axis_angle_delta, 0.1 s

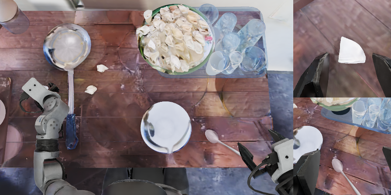R 165 -277 244, 74 33 -58, 38 -92 -3, 80. L 337 352 14, 49 55 -68, 75 -66 1, 55. Camera 150 -7 865, 19 0 -98, 0 -100 0

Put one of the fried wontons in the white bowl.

right position: 0.0 0.0 0.0
left position: 0.0 0.2 -0.7; rotation: 0.35 -0.48 0.80 0.3; gripper: 5.6
